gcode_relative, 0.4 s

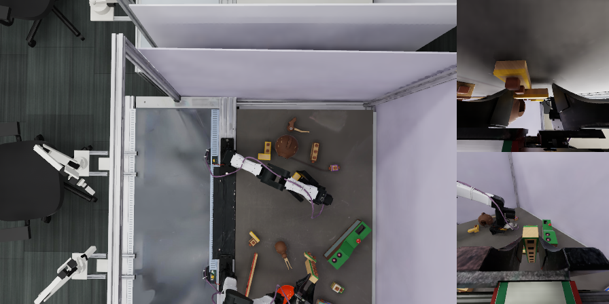R 398 -245 259, 60 78 17, 80 -60 -3, 31. L 347 191 11, -22 18 -96, -66 -75 1, 81. Camera 56 289 2009, -3 2 -100, 100 1 -3

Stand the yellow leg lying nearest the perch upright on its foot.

T1 G91 G1 X0.0 Y0.0 Z0.0 A0.0 B0.0 C0.0 S0.0
T2 G91 G1 X-0.2 Y-1.0 Z-0.4 A0.0 B-0.1 C-0.1 S81.6
